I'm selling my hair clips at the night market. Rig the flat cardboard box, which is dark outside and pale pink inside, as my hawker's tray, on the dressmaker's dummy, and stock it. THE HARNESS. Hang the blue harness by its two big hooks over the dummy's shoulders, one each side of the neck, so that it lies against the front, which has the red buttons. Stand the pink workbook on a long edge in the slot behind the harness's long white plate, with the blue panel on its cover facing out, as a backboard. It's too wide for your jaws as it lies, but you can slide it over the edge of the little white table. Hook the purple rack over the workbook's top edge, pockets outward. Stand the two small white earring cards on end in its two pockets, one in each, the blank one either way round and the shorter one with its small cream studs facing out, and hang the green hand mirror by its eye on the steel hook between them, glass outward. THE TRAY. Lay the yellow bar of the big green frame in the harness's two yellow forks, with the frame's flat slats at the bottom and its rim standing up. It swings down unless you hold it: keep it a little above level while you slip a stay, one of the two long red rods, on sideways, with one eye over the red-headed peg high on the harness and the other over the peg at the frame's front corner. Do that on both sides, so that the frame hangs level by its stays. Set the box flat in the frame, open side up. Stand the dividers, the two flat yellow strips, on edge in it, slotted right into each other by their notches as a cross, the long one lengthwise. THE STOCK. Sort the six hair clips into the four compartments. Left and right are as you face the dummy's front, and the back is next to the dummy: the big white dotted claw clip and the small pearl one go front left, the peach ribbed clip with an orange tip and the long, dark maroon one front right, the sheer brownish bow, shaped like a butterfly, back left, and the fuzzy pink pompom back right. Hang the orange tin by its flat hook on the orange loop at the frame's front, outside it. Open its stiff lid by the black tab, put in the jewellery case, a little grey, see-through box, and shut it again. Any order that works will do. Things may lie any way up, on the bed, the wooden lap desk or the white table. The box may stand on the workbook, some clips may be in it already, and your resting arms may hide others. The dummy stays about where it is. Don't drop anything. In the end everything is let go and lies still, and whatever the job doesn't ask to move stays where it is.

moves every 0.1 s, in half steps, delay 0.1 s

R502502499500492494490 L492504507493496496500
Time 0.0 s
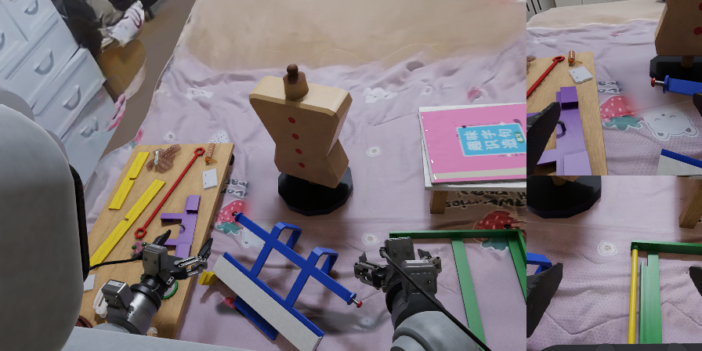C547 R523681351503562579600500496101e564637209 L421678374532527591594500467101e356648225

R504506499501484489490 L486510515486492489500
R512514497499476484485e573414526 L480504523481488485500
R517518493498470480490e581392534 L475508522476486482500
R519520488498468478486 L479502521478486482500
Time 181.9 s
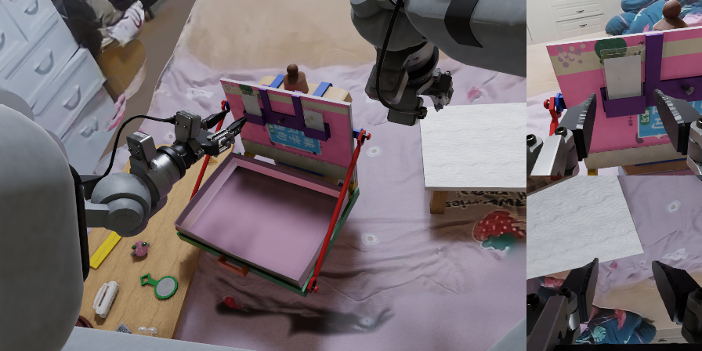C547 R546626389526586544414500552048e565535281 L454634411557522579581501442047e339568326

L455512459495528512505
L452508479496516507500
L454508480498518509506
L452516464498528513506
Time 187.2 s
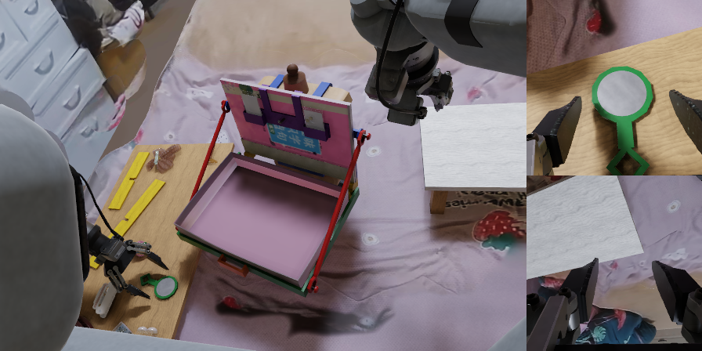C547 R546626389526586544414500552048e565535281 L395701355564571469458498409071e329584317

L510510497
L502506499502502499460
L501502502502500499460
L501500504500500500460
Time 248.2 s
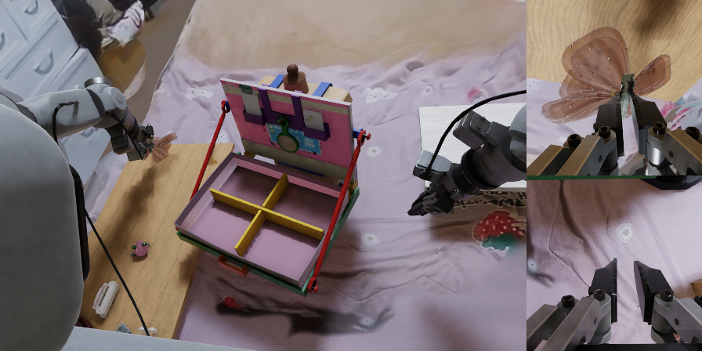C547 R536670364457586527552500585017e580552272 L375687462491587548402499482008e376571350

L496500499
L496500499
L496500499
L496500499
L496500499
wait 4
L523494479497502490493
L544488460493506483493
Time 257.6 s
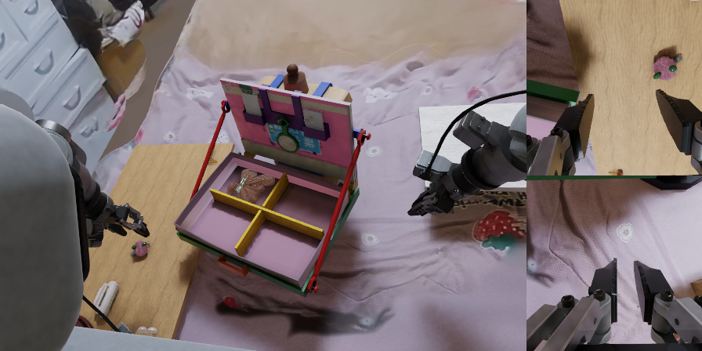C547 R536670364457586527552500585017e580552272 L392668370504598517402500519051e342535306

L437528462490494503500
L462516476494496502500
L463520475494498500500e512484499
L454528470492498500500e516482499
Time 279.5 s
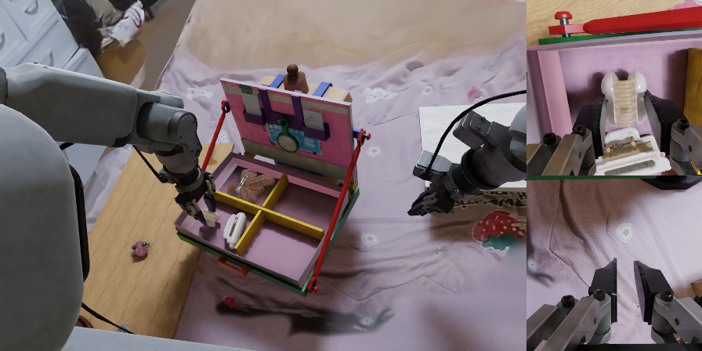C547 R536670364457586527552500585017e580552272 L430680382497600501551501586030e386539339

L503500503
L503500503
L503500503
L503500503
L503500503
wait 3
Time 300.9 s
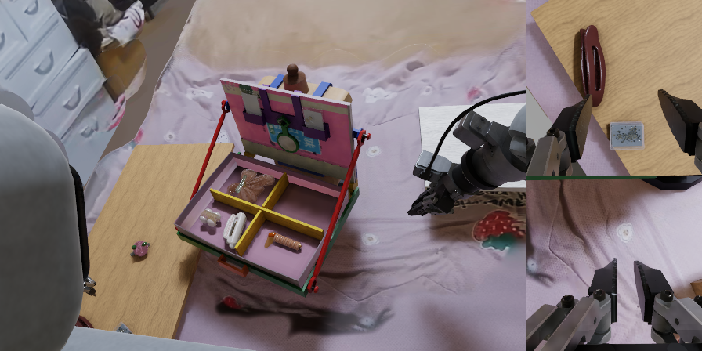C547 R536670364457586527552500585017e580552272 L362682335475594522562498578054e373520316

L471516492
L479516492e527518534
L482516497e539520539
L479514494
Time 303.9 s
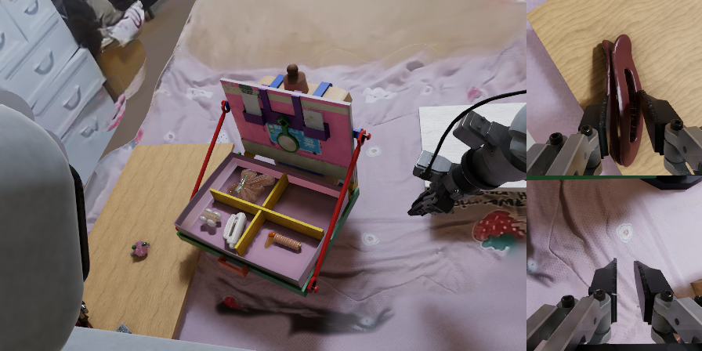C547 R536670364457586527552500585017e580552272 L350702335473593523562499578024e380544341

L502502501500500500477
L502500499500500500477
L502502499500500500477
L502478499
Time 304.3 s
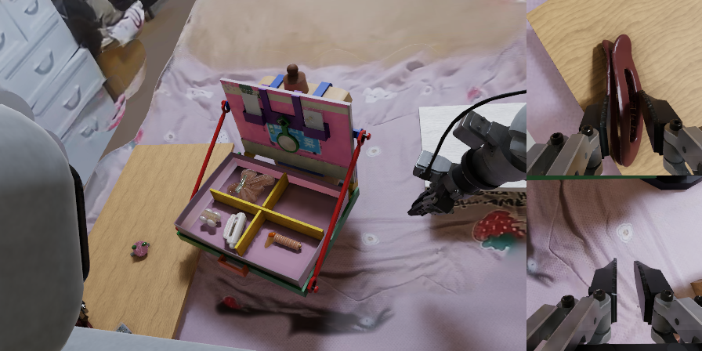C547 R536670364457586527552500585017e580552272 L349702335473593523562499578024e381542340

L502454499
L502442499
L501444498
L501466498
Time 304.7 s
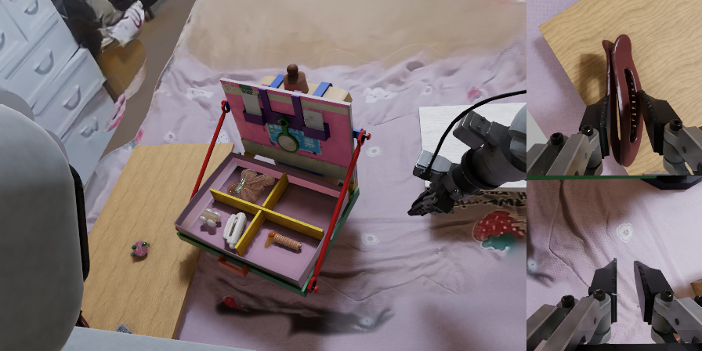C547 R536670364457586527552500585017e580552272 L350694335473593523562499578024e384536337

L499488498
L501500496
L501500496
L503500497
L503500497
L503500497
L503500497
L503500497
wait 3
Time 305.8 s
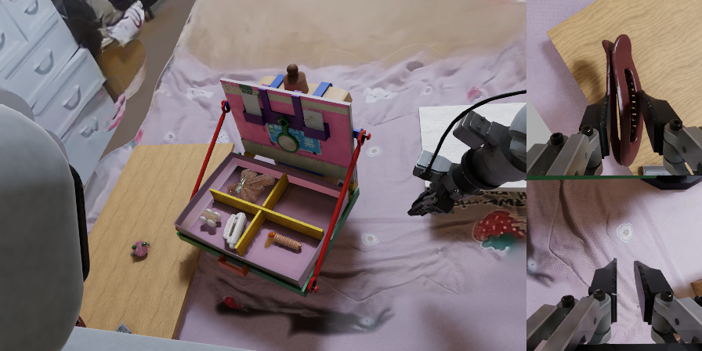C547 R536670364457586527552500585017e580552272 L350691335473593523562499578024e386531334

L526490505499500498490
L552478507499498496490
L569472513498498494490
L570472513e501454454
L571472514499500496490e485456450
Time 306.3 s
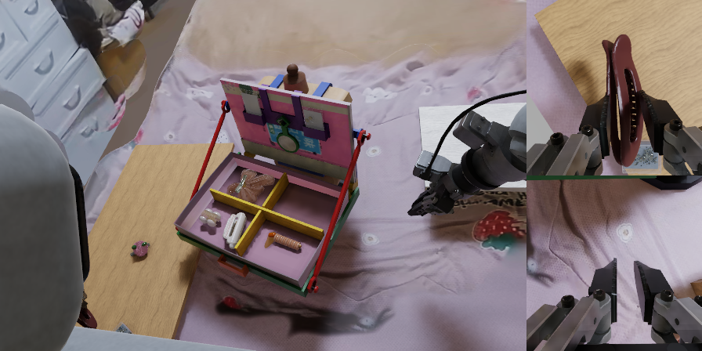C547 R536670364457586527552500585017e580552272 L360686336474594520561500579024e390525328

L551482510
L550482512500500494490
L559478510e484476467
L572474516499500496490e477476463
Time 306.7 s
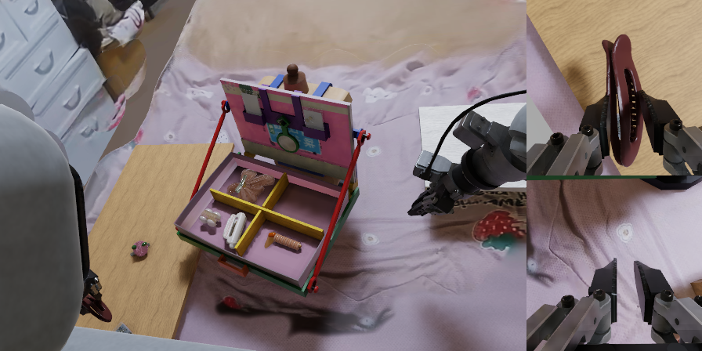C547 R536670364457586527552500585017e580552272 L371682338475595519560500580024e388519322

L551486512
L548484515501500496490
L557480510499498496490e482490480
L573476520498500494490e477490480
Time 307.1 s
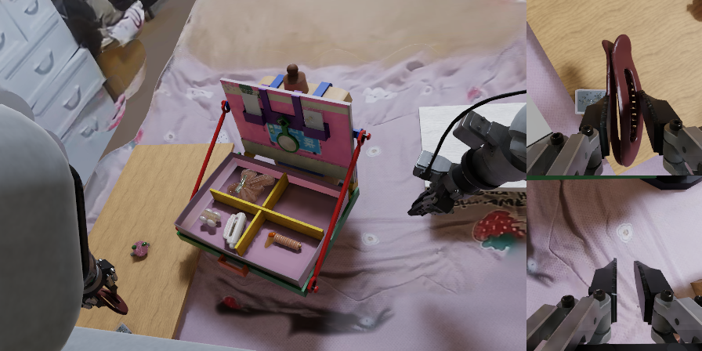C547 R536670364457586527552500585017e580552272 L381679338477596517559500581024e386516317

L551484516
L549484519501500496490
L560482512499498496490
L573478520501500496490e487502500
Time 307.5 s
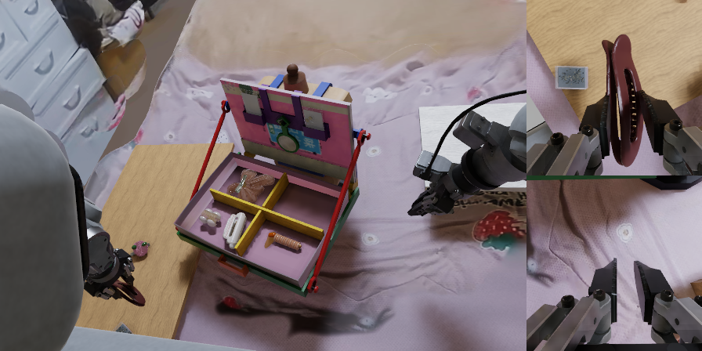C547 R536670364457586527552500585017e580552272 L392675340480597514558500582024e384515315

L547486517e473508502
L553488516498498494490
L562486511496496495490
L575482520
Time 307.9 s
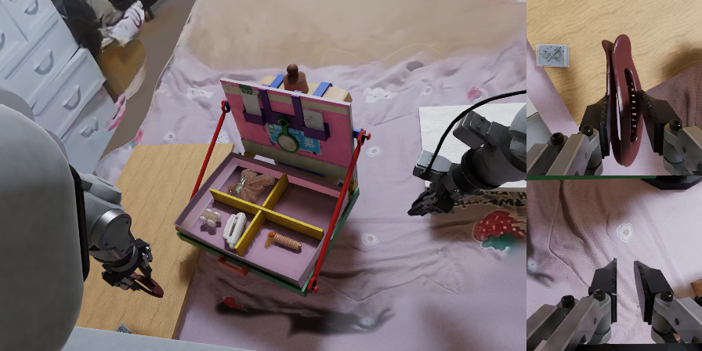C547 R536670364457586527552500585017e580552272 L403672342482598513556500583024e383516315

L548488513
L548490513499500496490e497508511
L560488512496498495490e498512515
L577484519498498494490
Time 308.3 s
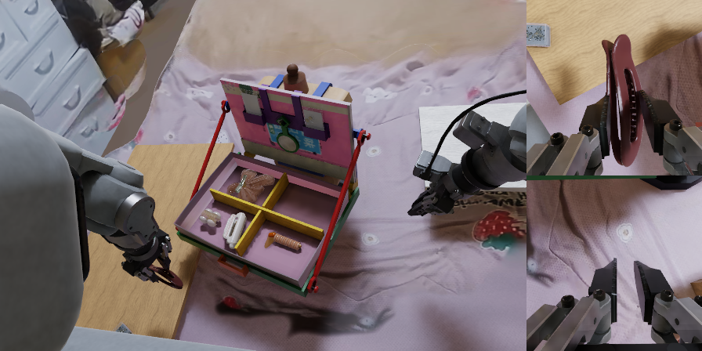C547 R536670364457586527552500585017e580552272 L414669343484598511556500583024e386516317

L550490514
L550490514501500496490
L560490512498498494490e513510517
L574486518498498494490
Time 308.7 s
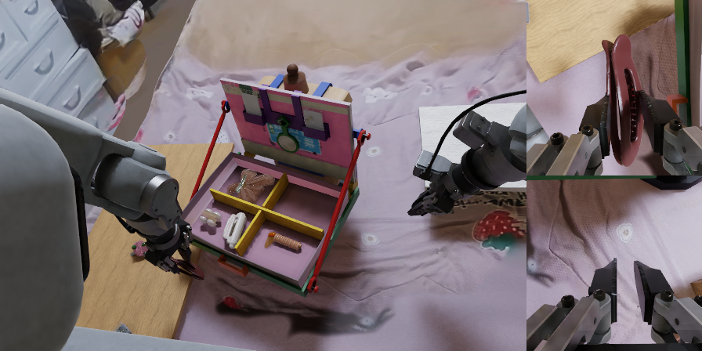C547 R536670364457586527552500585017e580552272 L425667345487599510555499583024e389517319

L550492512
L550494514499498498490
L562492511497496497490
L578490517498498494490e524518524
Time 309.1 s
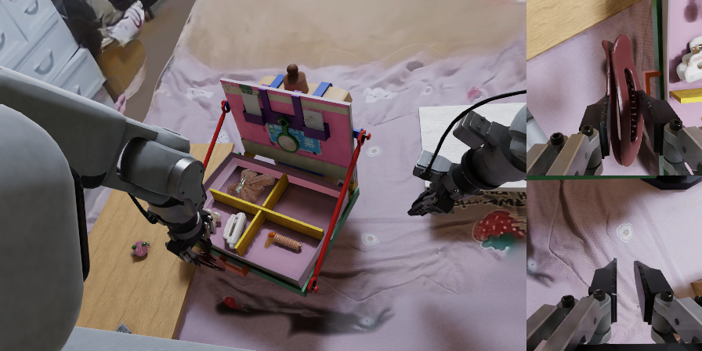C547 R536670364457586527552500585017e580552272 L436665347489599508554500584024e393519322

L548494513e508516519
L551496510499498496490
L562494511497498497490
L578492517498498494490
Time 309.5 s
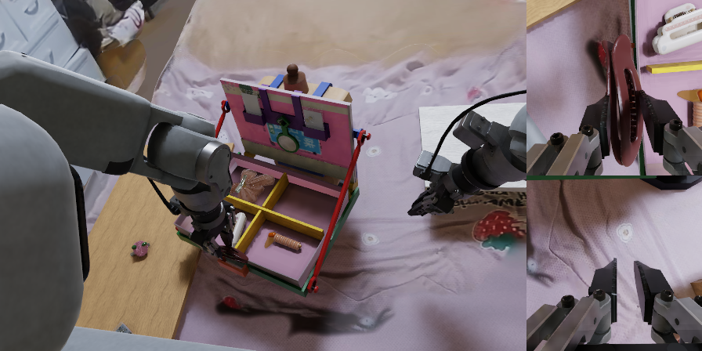C547 R536670364457586527552500585017e580552272 L448664348491599506553500585024e397521325

L550496512
L549496511499498496490
L562496511497498497490e524524524
L567496514499498496490e522526525
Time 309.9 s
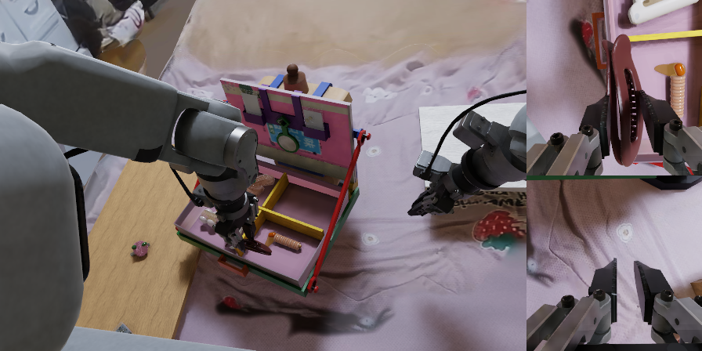C547 R536670364457586527552500585017e580552272 L459663350493600504552500586024e403523328

L542520508
L522542504
L506550500
L499544502
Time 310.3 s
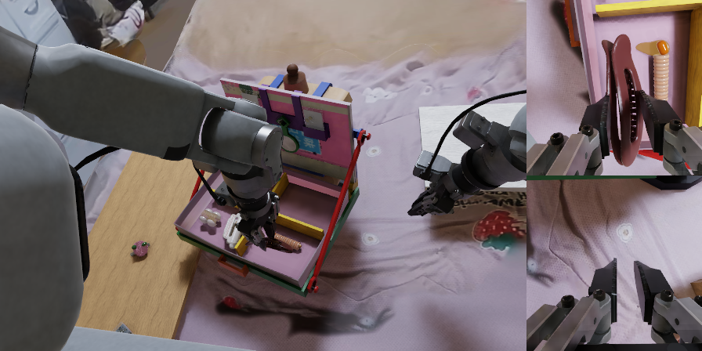C547 R536670364457586527552500585017e580552272 L467669351495600504552499586024e407529333

L497534503
L499522502e495522518
L499518504e492520517
L502516501
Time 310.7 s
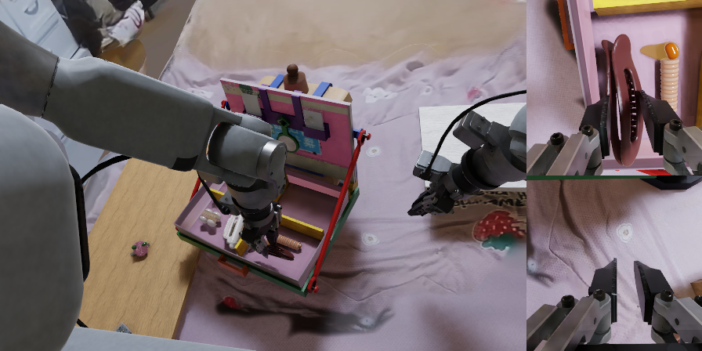C547 R536670364457586527552500585017e580552272 L466673351494600504551500586024e409533336

L503516503
L501516504
L499516504
L497516505
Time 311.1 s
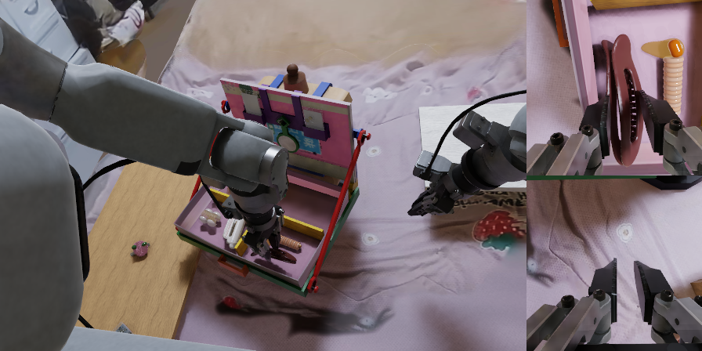C547 R536670364457586527552500585017e580552272 L467677351495600504551500586024e409536339

L499514504
L499508504
L499502504
L497500505
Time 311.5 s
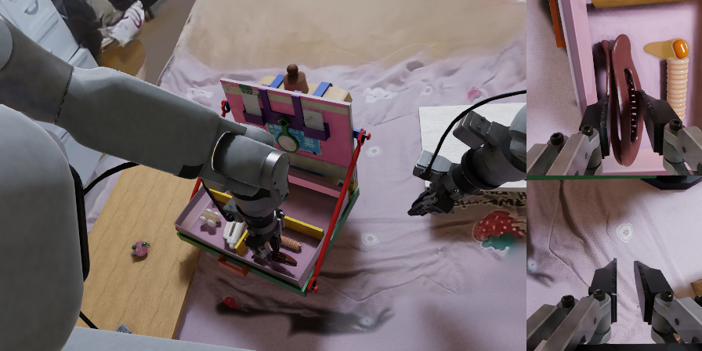C547 R536670364457586527552500585017e580552272 L466678351495600504551500586024e409537339

L497500505
L499500504
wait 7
L500500500499500498514
L500500500499500498514
L499502498500500500513
L499502496
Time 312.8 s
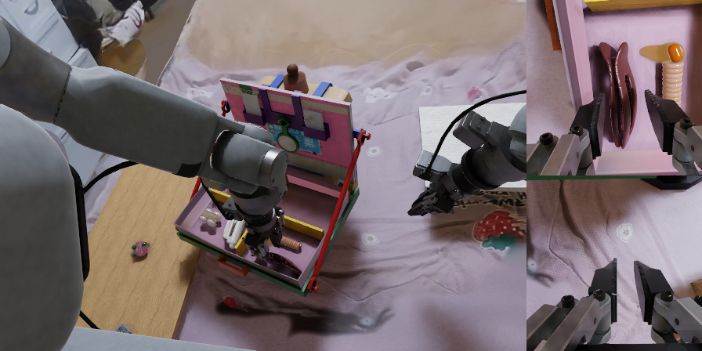C547 R536670364457586527552500585017e580552272 L466678352495600504551499586035e409537339

L498502494
L498502494
L498502494
L499502496
L501474496
L503446495
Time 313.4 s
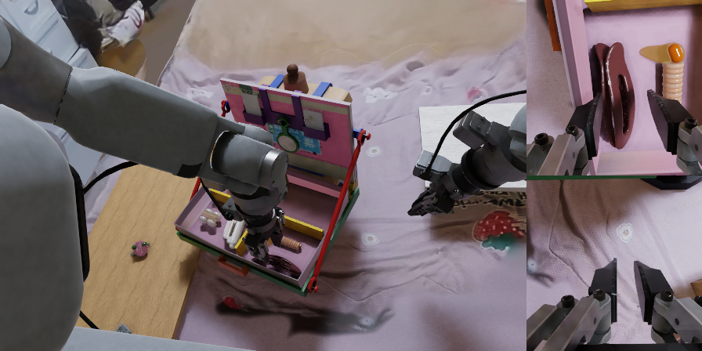C547 R536670364457586527552500585017e580552272 L466678352495600504551499586037e408536339

L489426505499498498500
L469422509499496496500
L451440517499494496500
L439462520499494496500
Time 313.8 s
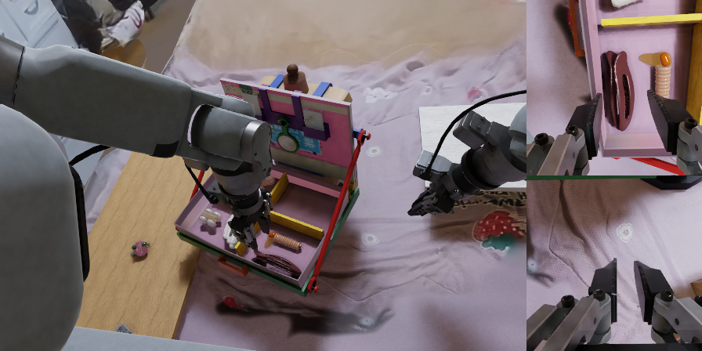C547 R536670364457586527552500585017e580552272 L462664353496600503549499587037e401529333

L432472518499494496500
L457482509
L455496509499496496508
L441504513496494495508
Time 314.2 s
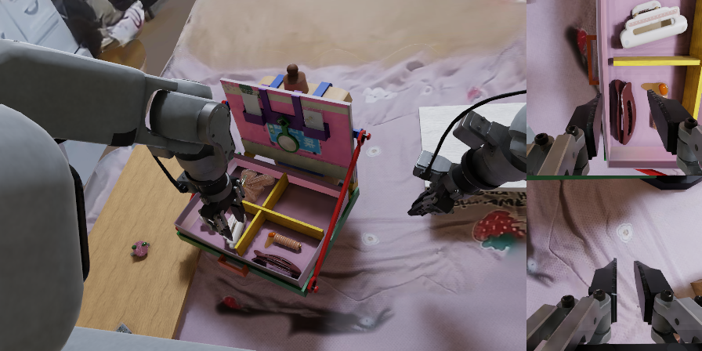C547 R536670364457586527552500585017e580552272 L452659357499600503546498589038e389525328

L427506520497490497505e452492479
L453502512e480488483
L453504512499494498500
L442510515498494494500
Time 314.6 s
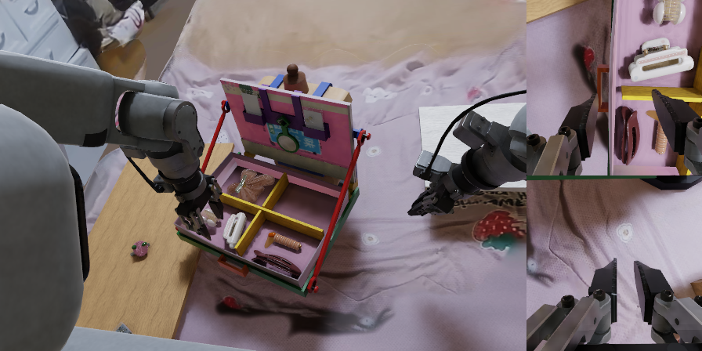C547 R536670364457586527552500585017e580552272 L440660360501600501542498591044e381525326

L428514519496492495500
L453510512
L454508514499494498506
L443510519499494496506
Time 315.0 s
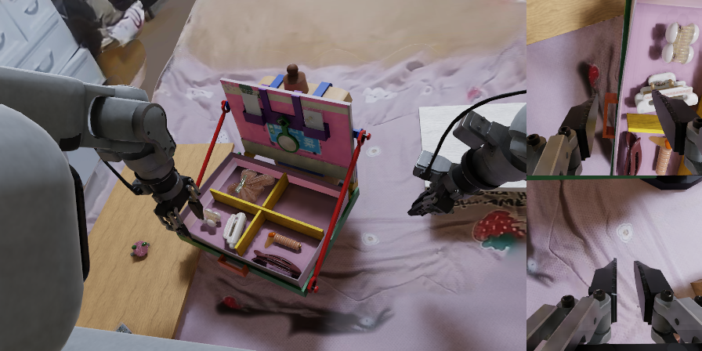C547 R536670364457586527552500585017e580552272 L429663364504600500538499592045e372527324

L431514520498492494505
L454508514499494496500
L454506514499494498500e480502489
L443508519499494496500e475506487
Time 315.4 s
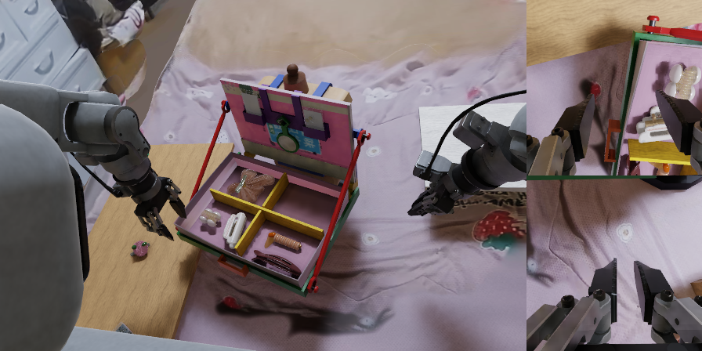C547 R536670364457586527552500585017e580552272 L419665367507600499534498594050e364529322

L428514525499490496500
L453508516499494498500
L455508516499494496500
L444512521498494494500
